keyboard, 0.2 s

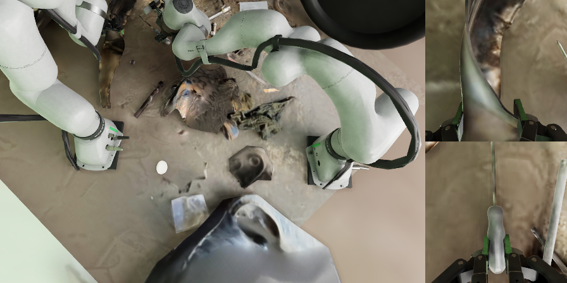R -216 1015 786, -37 88 29, 64 1 77, 22. L -430 992 786, 22 93 29, 97 -24 3, 67. Camera 1041, 1 96 27, 100 -1 0

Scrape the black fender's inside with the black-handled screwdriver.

R> x22 L> x39
